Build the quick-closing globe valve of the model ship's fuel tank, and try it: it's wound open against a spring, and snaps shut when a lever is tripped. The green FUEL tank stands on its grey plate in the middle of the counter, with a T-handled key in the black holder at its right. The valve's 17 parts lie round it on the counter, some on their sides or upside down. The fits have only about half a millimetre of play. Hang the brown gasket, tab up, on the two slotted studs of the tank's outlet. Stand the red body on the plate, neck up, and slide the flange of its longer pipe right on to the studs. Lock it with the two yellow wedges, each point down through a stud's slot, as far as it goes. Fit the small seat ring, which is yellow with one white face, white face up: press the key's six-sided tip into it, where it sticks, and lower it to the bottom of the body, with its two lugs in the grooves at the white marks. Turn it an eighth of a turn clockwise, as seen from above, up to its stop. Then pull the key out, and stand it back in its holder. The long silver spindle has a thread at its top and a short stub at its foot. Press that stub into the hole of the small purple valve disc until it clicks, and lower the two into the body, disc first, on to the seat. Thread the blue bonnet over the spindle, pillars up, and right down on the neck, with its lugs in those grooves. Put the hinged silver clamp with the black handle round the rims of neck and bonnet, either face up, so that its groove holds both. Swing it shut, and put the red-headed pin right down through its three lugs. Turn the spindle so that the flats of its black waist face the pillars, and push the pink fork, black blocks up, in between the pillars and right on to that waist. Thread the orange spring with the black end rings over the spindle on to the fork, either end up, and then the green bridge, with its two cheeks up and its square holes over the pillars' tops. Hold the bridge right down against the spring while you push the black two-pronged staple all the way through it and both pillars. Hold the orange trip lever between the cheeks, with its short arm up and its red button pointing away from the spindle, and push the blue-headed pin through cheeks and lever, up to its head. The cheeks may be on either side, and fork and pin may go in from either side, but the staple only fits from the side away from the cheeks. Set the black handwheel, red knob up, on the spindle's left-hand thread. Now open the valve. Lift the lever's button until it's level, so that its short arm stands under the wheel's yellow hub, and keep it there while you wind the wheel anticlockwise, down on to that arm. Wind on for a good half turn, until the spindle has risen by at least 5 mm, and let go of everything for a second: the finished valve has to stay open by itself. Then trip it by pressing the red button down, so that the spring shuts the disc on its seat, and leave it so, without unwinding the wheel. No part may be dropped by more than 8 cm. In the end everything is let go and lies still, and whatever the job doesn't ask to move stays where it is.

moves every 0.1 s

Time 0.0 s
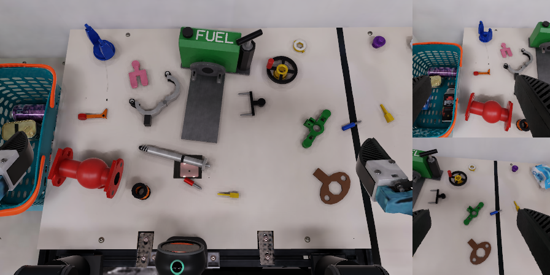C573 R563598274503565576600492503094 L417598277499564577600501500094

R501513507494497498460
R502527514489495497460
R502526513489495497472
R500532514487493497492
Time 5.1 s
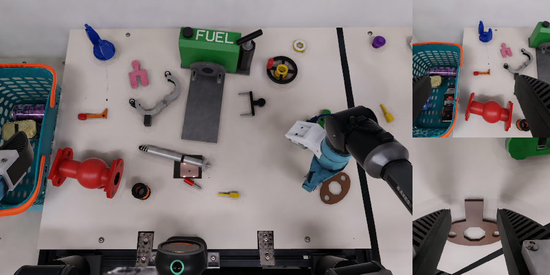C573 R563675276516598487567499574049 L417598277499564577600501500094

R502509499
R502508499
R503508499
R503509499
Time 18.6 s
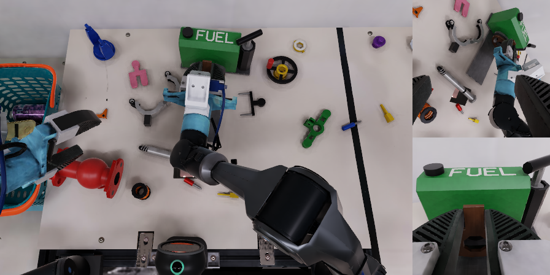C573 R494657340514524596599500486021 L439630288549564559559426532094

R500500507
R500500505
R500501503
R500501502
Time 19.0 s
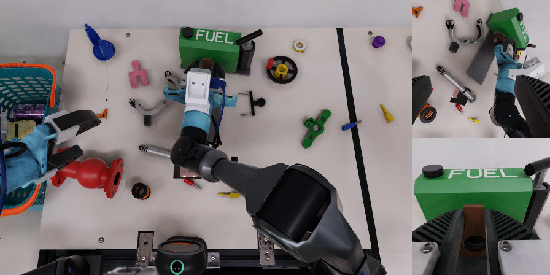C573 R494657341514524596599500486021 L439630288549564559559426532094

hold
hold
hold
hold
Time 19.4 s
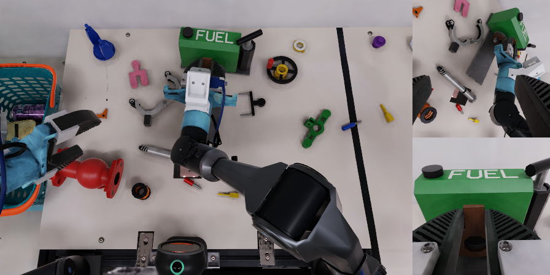C573 R494657342514523596599500486021 L439630288549564559559426532094

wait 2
R500500499500500499524
R499500499500500499524
R500500499500500499519
hold
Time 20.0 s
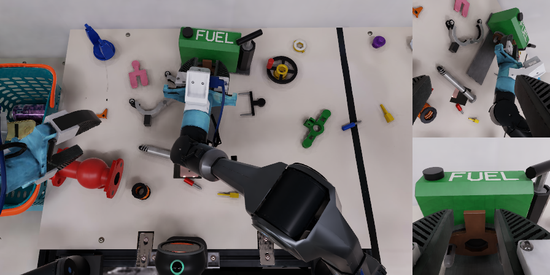C573 R494656342514523596599500486044 L439630288549564559559426532094

R500502499
R500502499
R500502499
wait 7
R499499492500500500540 L504505494500507505500
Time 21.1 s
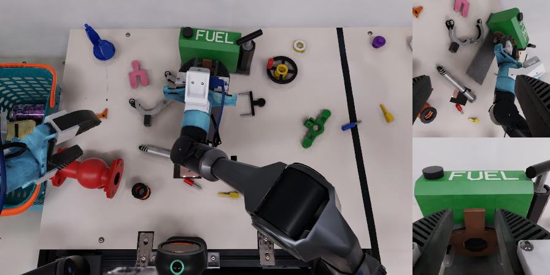C573 R494656342514523596599499486051 L439630288549564559559426532094

R498497484500500500540 L508510489501513510500
R500494478499500501536 L510513484501518514500
R502490476499500503517 L511516481501520515500
R511483486498500508506 L510517480500521515500
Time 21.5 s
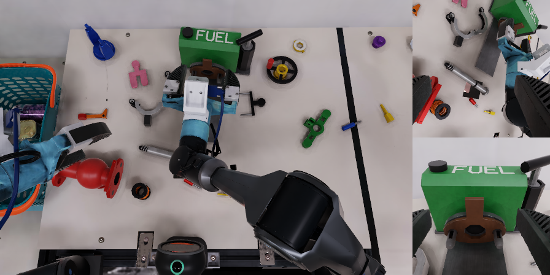C573 R494655336513524596599498487093 L441633285549569553572434519094

R518480496497500511500 L509517480500521515500
R522480503495499514500 L508517479500522515500
R525482508494499514500 L507516479501522515500
R527482509494499515500 L506515479501522515500
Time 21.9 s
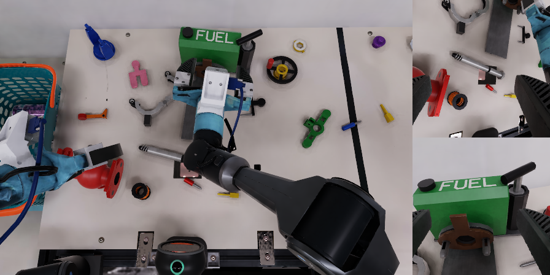C573 R501649336510530595598511486093 L444637280549576543584446500094

R528480508494498516500 L505515479501522515500
R531477505495497517500 L503514480501520514500
R533476502495496518500 L501513482501519513500
R529478500495496516500 L500511485500516511500
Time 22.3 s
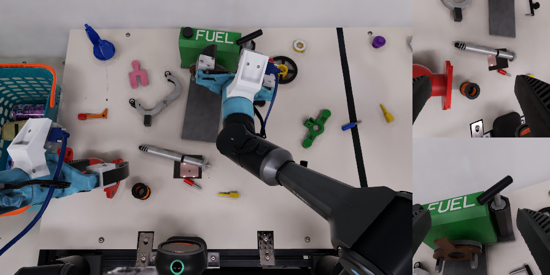C573 R511642338503537593595528486093 L445641275546581536589458481094

R529479495495496516500 L500511485500515510500
R530479490495496516500 L500510485500515510500
R531479487495496516500 L499510486500515510500
R530480482495495516500 L498511486500515510500
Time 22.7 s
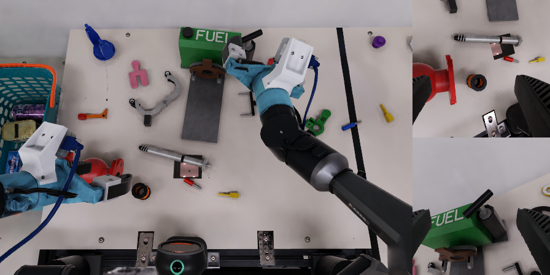C573 R522635336495541591589543486093 L445643272543585530588467467094

R529481478495494516500 L497510487500515510500
R527483475495494516500 L497510487500515510500
R524486470495494515500 L496510487500516510500
R522489466494494515500 L495510488500517511500
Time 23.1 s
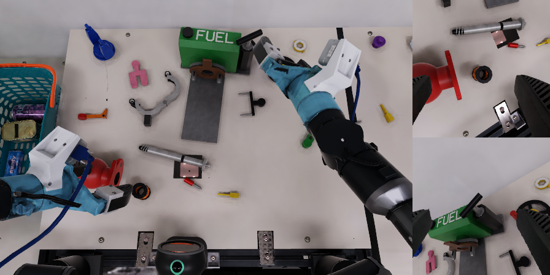C573 R533628329484544588581557487093 L445645270539588526585476452094

R517493468494495513500 L495509489500515510500
R514496465493494513500 L495509490500516511500
R513499460491494513500 L494509490501517512500
R509501466492495510500 L494507492500514510500
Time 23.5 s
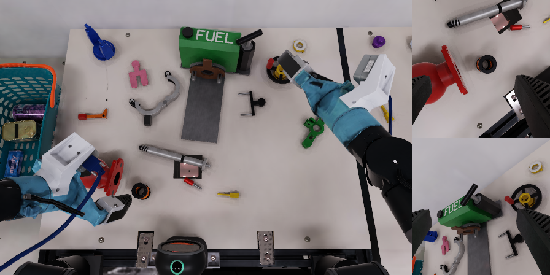C573 R539626319474547584573567486093 L444648267534592521577486438094

R506504463491495510500 L493506494500515510500
R505506459490495510500 L492507494501516511500
R503506464491496510500 L493505495501514510500
R500508461490496509500 L492505496501514510500
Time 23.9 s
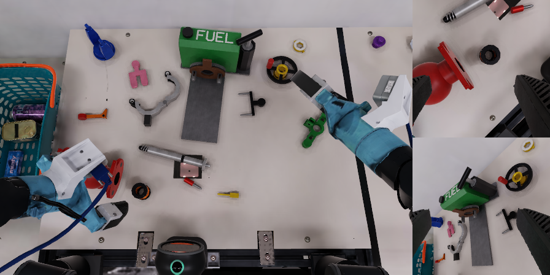C573 R542627308466551579566573482093 L443650266528594518568493427094

R499510458489496510500 L491505497500515510500
R498509459489497509500 L492504498500514510500
R496511457488497509500 L491505498501516511500
R495511457487497509500 L490505499501517512500
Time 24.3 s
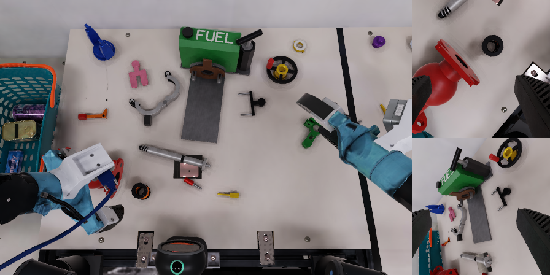C573 R543630296460556572560576474093 L441652266521597514556500417094

R494509466490498507500 L491504499500514510500
R494506479494498505500 L490503501501515511500
R495503489497499503500 L489504503501517513500
R497502494 L487504505500520515500
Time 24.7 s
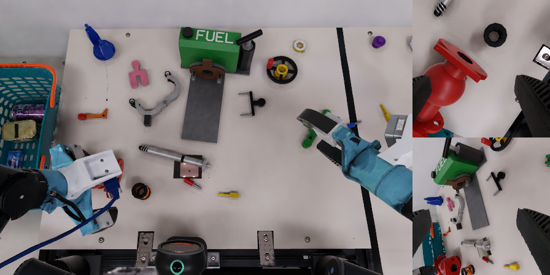C573 R543631290457559568557576470093 L439653267513598512540506409094

R497501495 L487504507500521515500
R497501495 L487504508500521515500
R496500495 L487503508500522515500
R496500496 L487503509500522515500
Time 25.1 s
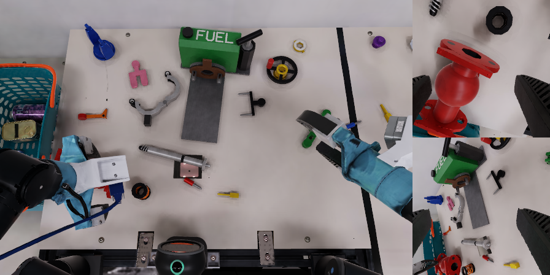C573 R542631289457559568557577470093 L437655270502599511517511402094

R498500498 L487502510500522516500
L489501510500520515500
L490500509500518513500
L491499508500515511500
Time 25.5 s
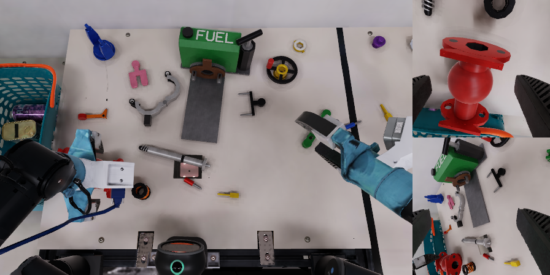C573 R542632289456559568556577470093 L434656274492599512494512401094

L491499507500514511500
L492499508500514511500
L492499508500514511500
L493499505499510509500
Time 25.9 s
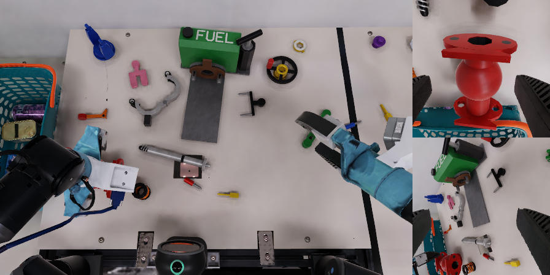C573 R542632289456559568556577470093 L433657276485598514478510403094

L494498503500505506500
L495498501500502504500
L495497500500501503500
L496497500
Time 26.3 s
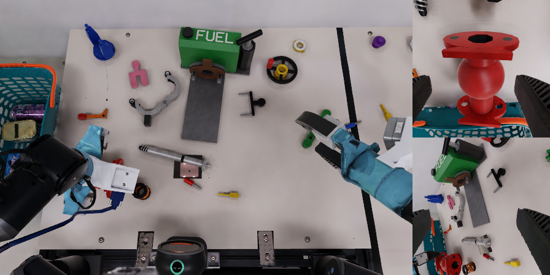C573 R542632289456559568556577470093 L433657277483598514475510404094

L496497500
L496498499
L497499499
hold
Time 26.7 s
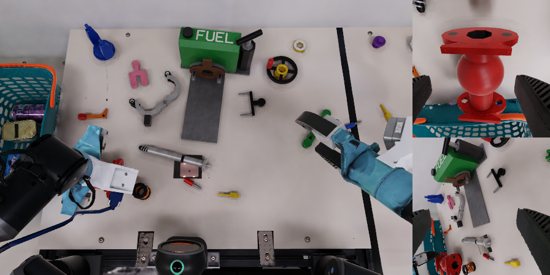C573 R542632289456559568556577470093 L432656277481597514475509404094

hold
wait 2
L497510500496499502500
L494519500493498505500
L493522500492497505500
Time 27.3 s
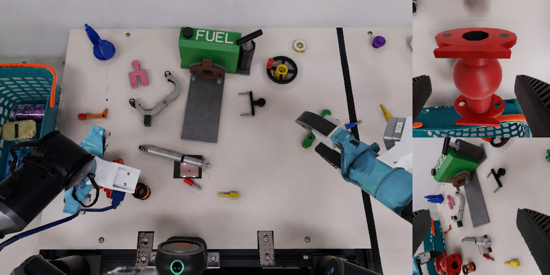C573 R542632289456559568556577470093 L431659276478597509474503403094

L493521500494497504500
L494518501497498502500
L495516502
L496514502499498501500
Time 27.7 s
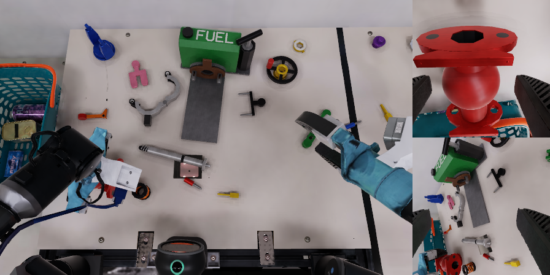C573 R542632289456559568556577470093 L430664276474597504475497403094

L497512502
L497512501
L497512501
L497512501
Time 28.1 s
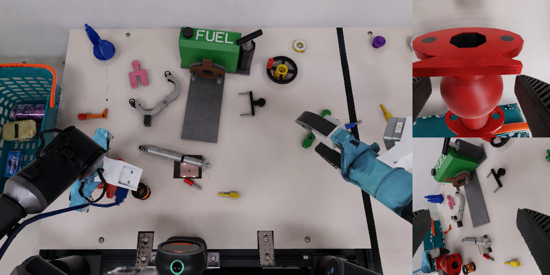C573 R542632289456559568556577470093 L429667276473596503476496403094

L497509501
L498506501
L499504501
L499504501
L499504501
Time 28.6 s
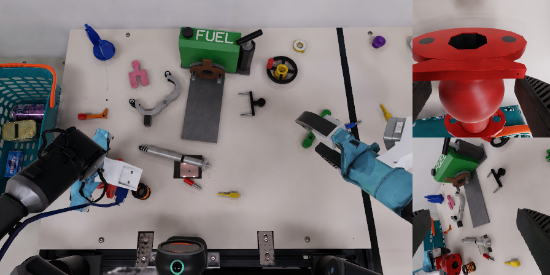C573 R542632289456559568556577470093 L429668276473596503476497403094

L499504501
L499503500
L499502500
hold
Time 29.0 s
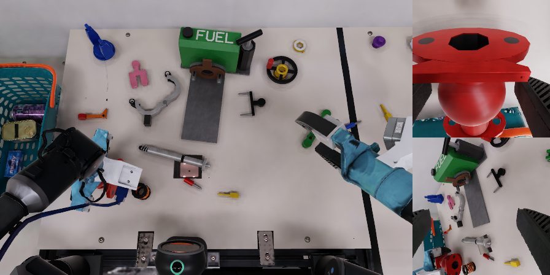C573 R542632289456559568556577470093 L428669276474596503477497403094

hold
L500500500500500500460
L500500500500500500460
L500500500500500500460
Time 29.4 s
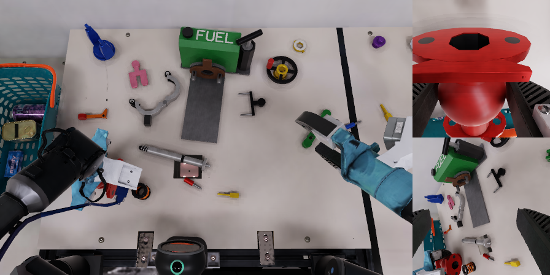C573 R542632289456559568556577470093 L428669276474596503477497403072

L500500499500500500460
L500500499500500500460
L500500500500500500460
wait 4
R502500498500496492500 L500491500501501500490
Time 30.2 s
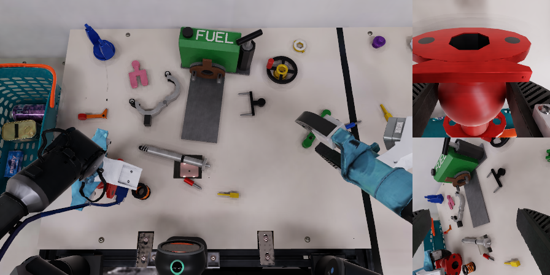C573 R542632289456559568557577470093 L428669276474596503477497403072

R504500496500492485500 L500481500502501499490
R508497495500490479500 L502475511508499497490
R510495496500489477500 L503470524514497496490
R513493497501490476500 L508474538520496495490
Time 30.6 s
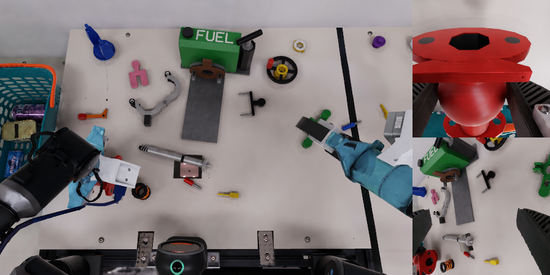C573 R545631287463568564574563476093 L429665278476597508479503402072

R515492497501490476500 L511478547524495494490
R511494499501493483500 L510482539520497495490
R513492500501494483500 L513482542520497493490
R515489501502495481500 L516482545521497492490
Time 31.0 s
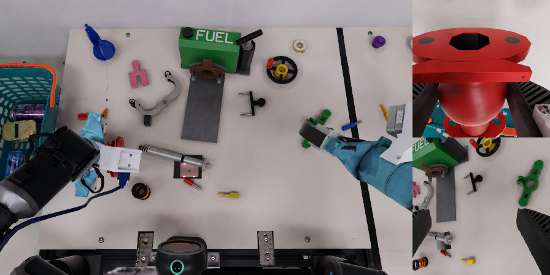C573 R548629287472574562587547484093 L431663289479595524485521403072

R513490502502496485500 L514484538518498493490
R517486503503496483500 L519482542520499491490
R519483504504496481500 L522481544521499490490
R516484504503496484500 L519483537517500491490
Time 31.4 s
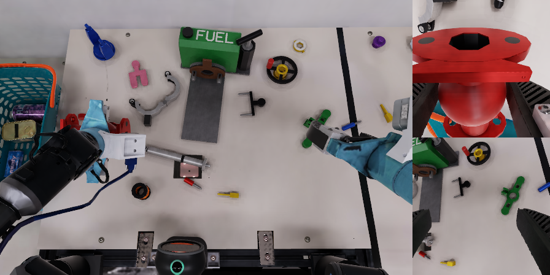C573 R553625287483576563595530490093 L435662299485591540491539408072

R519481506504497483500 L524481538518501489490
R520477507505497481500 L529479539518502487490
R517480506504498484500 L525480533516501489490
R519477507505499483500 L530478532516503487490
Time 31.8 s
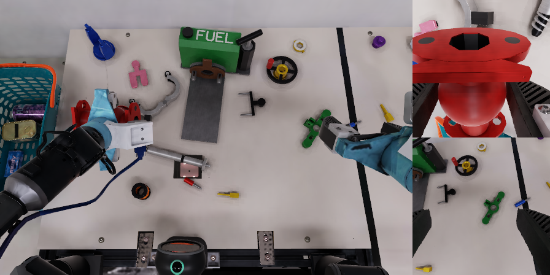C573 R559619288494575566599513494093 L441661307493586551496551414072

R521472508506499482500 L536477532516504484490
R518476507505499485500 L533478527514504486490
R512484506504500490500 L538476527514505484490
R505493504502500495500 L542474526515506482490
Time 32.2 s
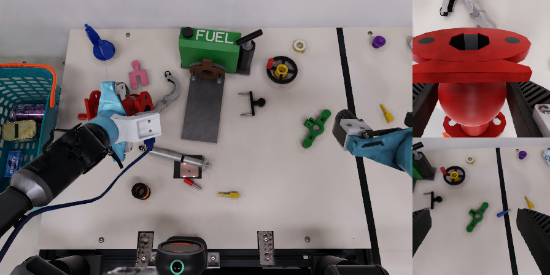C573 R563613290503572570600499496093 L449659314505581559502559419072

R502497503 L538475522513506484490
R502497503 L542472522513507482490
R501497503 L546469523514507480490
R501497503 L539470520512506483490
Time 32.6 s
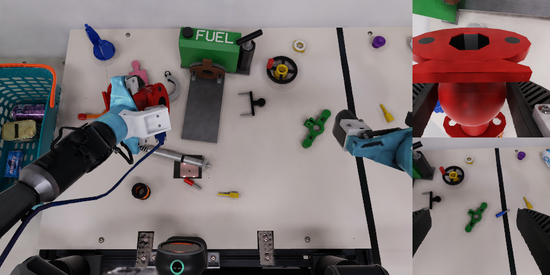C573 R563613290504572570600498496093 L459658318519574565509564424072

R501497503 L543469516511507480490
R501497502 L548468513510509479490
R501497502 L542469512509508482490
R500498501 L546470506506509480490
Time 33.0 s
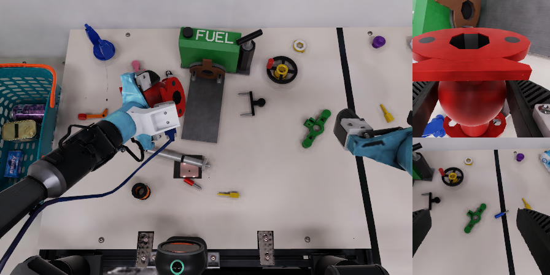C573 R564613290505571570600498496094 L468657321533567567515566427072

L551473501503511478490
L544474499503510481490
L547474496502511480490
L548474495500511477490
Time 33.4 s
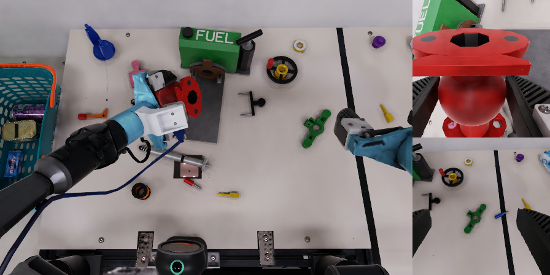C573 R564612290505571570600498496094 L479656319548561563518563425072

L552473492499512475490
L553470490498512473490
L550467488498513475490
L549467485497514475490
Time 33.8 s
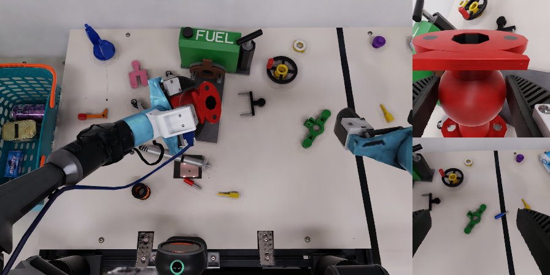C573 R564612290505571571600498496094 L491657315565554552522552418072

L548468479494514475490
L546469476493515476490
L541471474492515479490
L538472473491515480490
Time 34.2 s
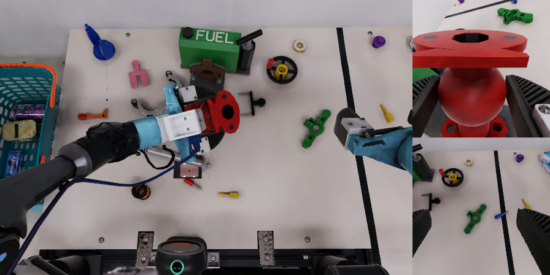C573 R564612290505571571600498496094 L502656307581546537520537409072

L534474470490515481490
L532475469489515481490
L528475468488515482490
L526475468488515483490
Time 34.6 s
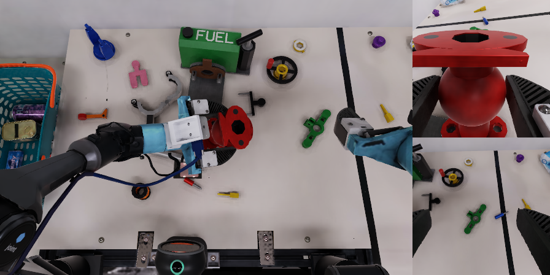C573 R564612290505571571600498496094 L508658297590540518512517402072

L522472474491513484490
L519470479493511485490
L516473483495509487490
L514473486496508488490
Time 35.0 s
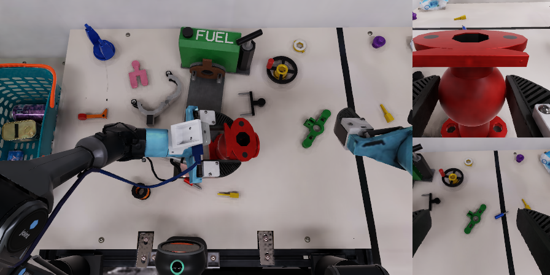C573 R564612290505571571600498496094 L511658290593535505504504400072

L513476488497507488490
L512479489497506489490
L511482493499505490490
L510484497501503491490
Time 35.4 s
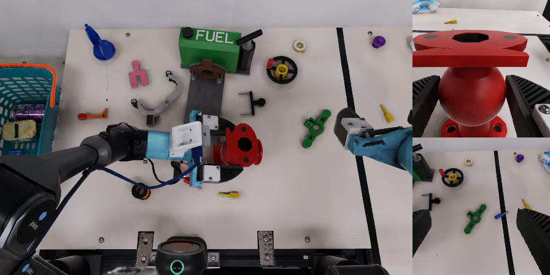C573 R564612290505571571600498496094 L513658287595531500500499400072

L509487499502502492490
L508489501503501493490
L507492502502501494490
L506495502502501495490
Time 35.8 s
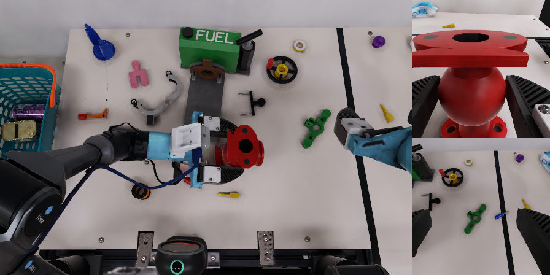C573 R564612290505571571600498496094 L514658286596528498498499400072

L506495502502500496490
L505495503502500497490
L504495503
L504495503
L504495503
L504495503
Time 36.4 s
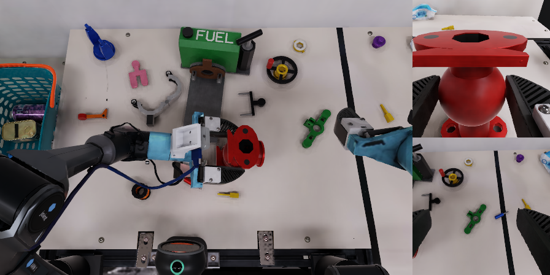C573 R564612290505571571600498496094 L514658286596526497497500400072

L504495503
L503495503
L503495502
L502496501
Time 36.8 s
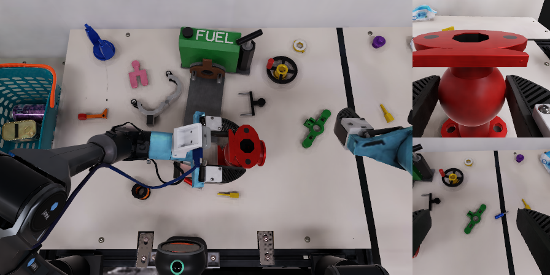C573 R564612290505571571600498496094 L515658286597526497497500400072

L501496501
L501496501
L500496501
L500496501
L500497501
L500497501
L500497501
L500497501
L500497501
L500497501
L500498501
L500498500
L500498500
L500498500
L500498500
L500498500
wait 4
L498500500
L496502501500500499490
L496503500
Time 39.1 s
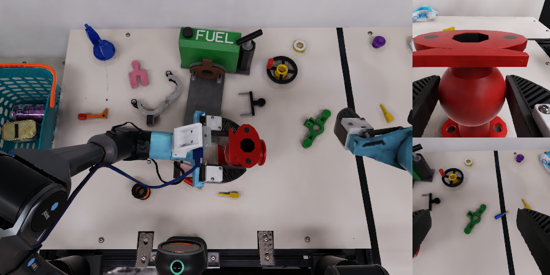C573 R564612290505571571600498496094 L515658287597526498498501400072

L494504499500500498490
L493506497
L494506496498501497490
L496506495498501498490
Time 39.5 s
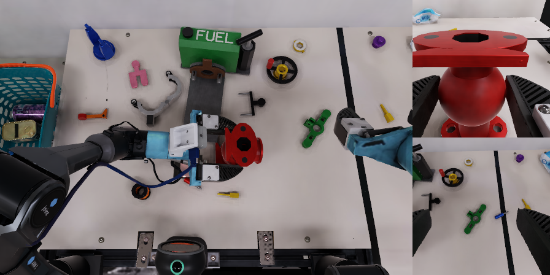C573 R564612290505571571600498496094 L513658288597524499498503400072

L497505495497501499490
L498505495497501499490
L498505495497501499490
L498505494497501499490
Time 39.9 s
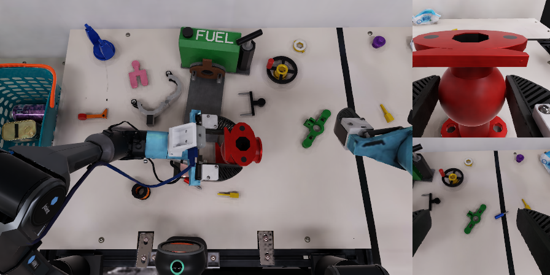C573 R564612290505571571600498496094 L513658288597523499498503400072

L499505494
L499504494
L500504494
L500504495
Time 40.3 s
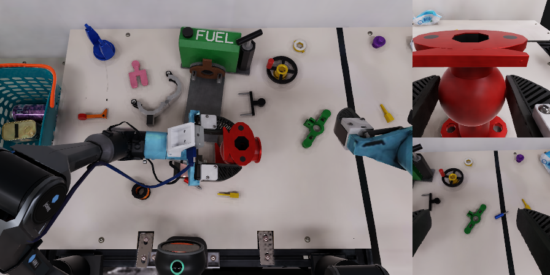C573 R564612290505571571600498496094 L512659288598522499499502400072

L500503496
L500503496
L500503497
L500503497
L500502497
L500502498
L500502498
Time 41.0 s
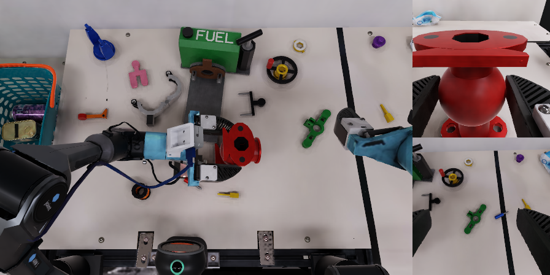C573 R564612290505571571600498496094 L512659287598522499499501400072

L500502498
L500502499
L500502499
L500502499
L500502499
L500502499
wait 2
L500501500500500501523
L500501500500500501523
L500502500500500501519
